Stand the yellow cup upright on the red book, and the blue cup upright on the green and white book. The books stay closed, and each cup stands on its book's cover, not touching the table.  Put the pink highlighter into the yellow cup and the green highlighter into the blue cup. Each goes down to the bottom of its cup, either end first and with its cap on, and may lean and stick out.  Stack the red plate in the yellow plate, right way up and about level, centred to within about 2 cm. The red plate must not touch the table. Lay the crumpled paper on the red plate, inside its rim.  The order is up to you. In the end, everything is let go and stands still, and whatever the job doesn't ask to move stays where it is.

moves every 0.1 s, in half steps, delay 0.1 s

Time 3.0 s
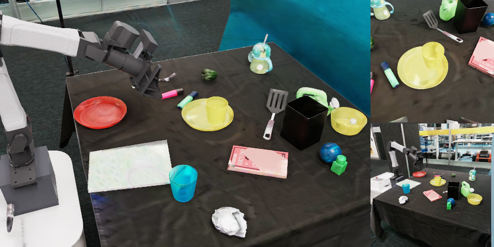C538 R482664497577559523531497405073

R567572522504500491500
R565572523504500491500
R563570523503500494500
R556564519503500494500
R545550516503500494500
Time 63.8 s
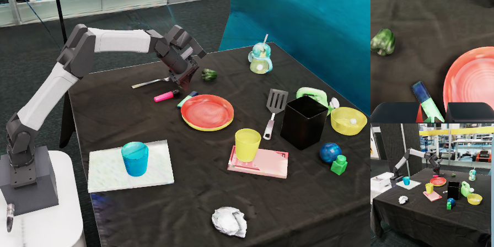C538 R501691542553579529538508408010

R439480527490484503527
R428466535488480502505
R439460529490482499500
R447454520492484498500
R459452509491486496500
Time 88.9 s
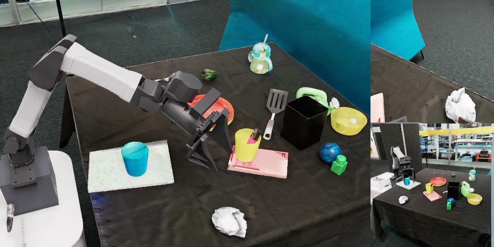C538 R525670423573545448440506420074

R475570463506528524500
R477574467506524524500
R478576473505520522500
R482572476504518520500
R483566477503516519500
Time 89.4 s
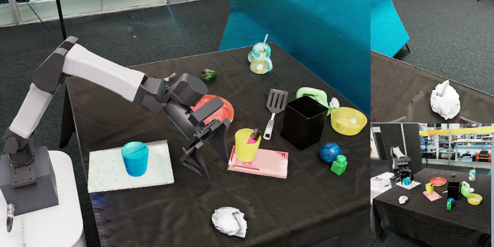C538 R520673418562552441430503429074

R487562477504516516500
R487558477504516516500
R490556482503514514500
R493556488502510512500
R495554491501508511500
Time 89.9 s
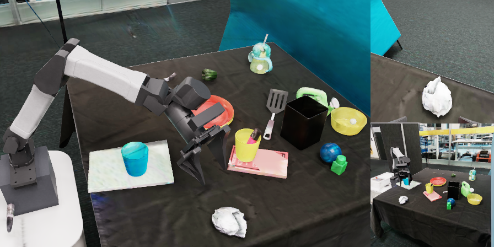C538 R518675415556555438426501433074

R499554494501506511500
R499552494501506511500
R501552493500504509500
R499546494500504509500
R498532496501502506500
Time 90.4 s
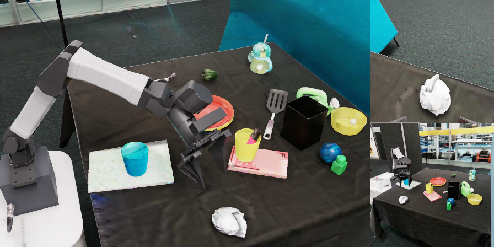C538 R518679414553557438424499434074

R498512496
hold
R502492499
R503492501
R503492501
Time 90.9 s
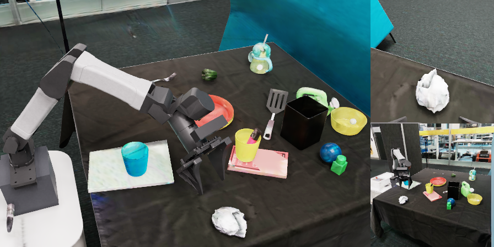C538 R517683414551559437424497435074

R503492501
R503492501
R503492501
R503492501
R503492501
R503494501
R503494501
R503494501
R501494502
R501494502
R501494502
R501496502
R501496502
R509508491502496504500
R517520481505494504500
R525534470508490510500
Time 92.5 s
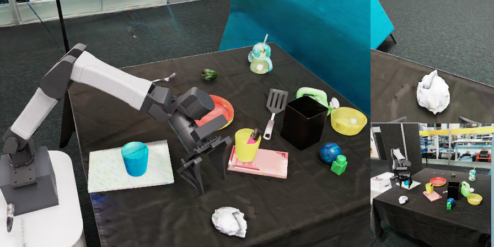C538 R518681413552558438424499435074

R525562463511486517500
R517592465512484525500
R510610472515482531500
R506606483512482530500
R508594489512484525500
